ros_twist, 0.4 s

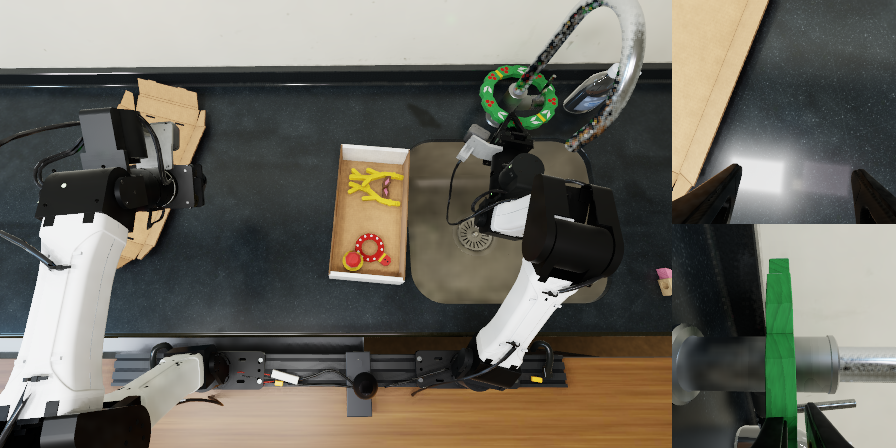R 513 -374 77, 97 -22 -7, 7 -1 100, 11. L 326 273 192, 42 0 -91, 0 -100 0, 61. Camera 90 1 780, 26 1 -96, 0 -100 -1

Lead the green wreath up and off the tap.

right_twist: {linear: {x: 0.024, y: 0.036, z: 0.100}, angular: {x: -0.02, y: 0.03, z: -0.48}}
right_gripper: {position: 0.000}
left_twist: {linear: {x: 0.000, y: 0.000, z: 0.000}, angular: {x: 0.00, y: 0.00, z: 0.00}}
left_gripper: {position: 0.061}
